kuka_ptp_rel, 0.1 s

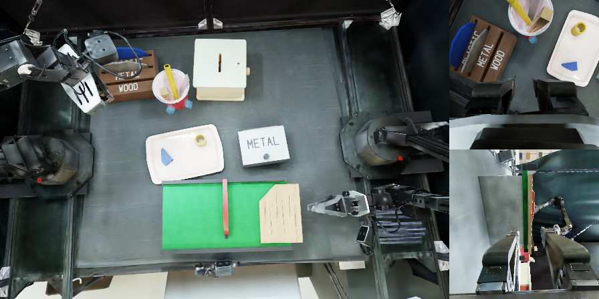R joints 87 29 70 82 -92 -82, -173 -245 88, -11 99 0, -2 0 100, 30. L joints 29 -31 32 1 72 -2, 126 252 215, 15 -25 -96, -87 -49 -1, 22. Camera -168 -18 852, 21 -1 -98, -6 -100 -1

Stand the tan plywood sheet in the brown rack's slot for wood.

R: GRIP(30.8)
L: GRIP(24.2)
